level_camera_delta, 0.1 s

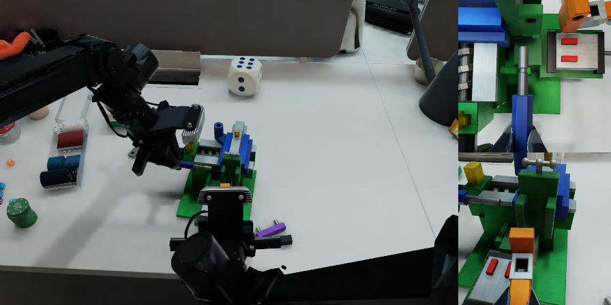R -6 520 335, -2 35 94, 100 0 2, 14. L -98 494 433, 48 87 -7, -16 1 -99, 14. Camera 616, 0 73 68, 100 0 0

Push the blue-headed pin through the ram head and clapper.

R503498511501501500486 L513498494497500498486
